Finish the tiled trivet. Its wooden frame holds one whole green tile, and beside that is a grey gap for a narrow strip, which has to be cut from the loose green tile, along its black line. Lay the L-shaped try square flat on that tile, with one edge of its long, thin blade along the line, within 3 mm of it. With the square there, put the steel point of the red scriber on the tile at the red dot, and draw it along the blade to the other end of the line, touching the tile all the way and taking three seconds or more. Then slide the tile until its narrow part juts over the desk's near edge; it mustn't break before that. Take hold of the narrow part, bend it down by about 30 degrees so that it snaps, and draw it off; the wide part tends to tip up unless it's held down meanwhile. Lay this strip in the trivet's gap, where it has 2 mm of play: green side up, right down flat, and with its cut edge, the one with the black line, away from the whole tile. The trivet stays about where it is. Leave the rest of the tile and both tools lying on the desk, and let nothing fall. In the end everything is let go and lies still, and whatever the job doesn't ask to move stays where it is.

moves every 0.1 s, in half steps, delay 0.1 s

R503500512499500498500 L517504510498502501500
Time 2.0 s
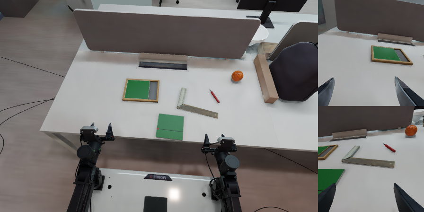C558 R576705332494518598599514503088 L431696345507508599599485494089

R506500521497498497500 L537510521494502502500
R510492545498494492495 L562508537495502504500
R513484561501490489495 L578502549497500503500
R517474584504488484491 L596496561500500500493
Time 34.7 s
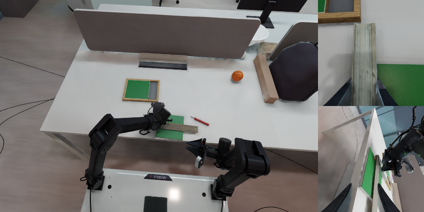C558 R542725325409520536492406533040 L503730373505576565600501491034

R496532493546486493500
R497528497536488496500
R499520498531492498500
R499508496516494500500
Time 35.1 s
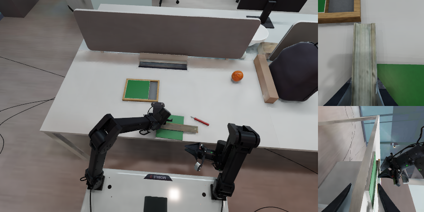C558 R542731324407515532487401509040 L503730373505576565600501491035

R499498498510496499500
R499496496
R498498494
R498498494
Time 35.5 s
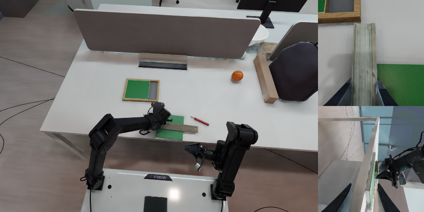C558 R542732324406514532486401502040 L503730373505576565600501491035

R498498494
R499500496
hold
hold
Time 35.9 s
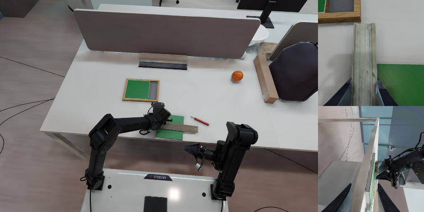C558 R542732324406513531487401502040 L503730373505576564600501491035

hold
L500484500
L500468500
L500454500
L506440507
L515442523507498494490
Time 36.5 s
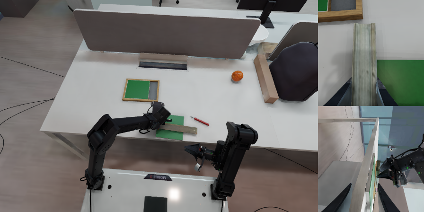C558 R541732323406513531487401503040 L501727372504578562599503490035

L519454532507498494490
L530468564505500496490
L542480592
L552484612
